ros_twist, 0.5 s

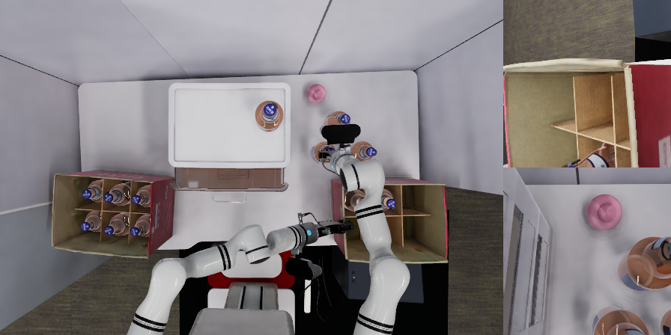R 495 -264 211, 17 0 -99, 4 -100 1, 42. L 289 -288 259, 5 -77 -64, -3 64 -77, 19. Camera 483 -62 1400, -2 3 -100, -2 -100 -3

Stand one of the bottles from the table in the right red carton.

right_twist: {linear: {x: 0.001, y: -0.001, z: -0.001}, angular: {x: 0.00, y: 0.00, z: -0.01}}
right_gripper: {position: 0.000}
left_twist: {linear: {x: 0.000, y: 0.000, z: 0.000}, angular: {x: 0.00, y: 0.00, z: 0.00}}
left_gripper: {position: 0.000}
